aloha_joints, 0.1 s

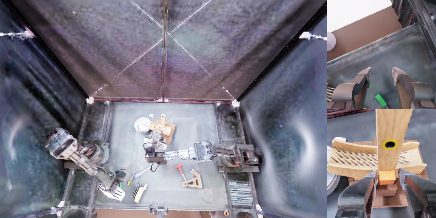R joints 4 47 -27 -56 98 118, 140 16 86, 83 -28 -48, -30 -95 3, 28. L joints -38 -3 43 -27 48 -89, -250 293 65, -32 13 -94, 41 91 -1, 35. Camera -165 3 1142, 42 -1 -91, 1 -100 1
[-0.672, -0.057, 0.751, -0.463, 0.834, -1.555, 0.55, 0.075, 0.819, -0.471, -0.969, 1.709, 2.060, 0.45]

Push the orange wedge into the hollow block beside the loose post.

[-0.672, -0.057, 0.751, -0.463, 0.834, -1.555, 0.57, 0.094, 0.819, -0.465, -0.964, 1.697, 2.065, 0.54]
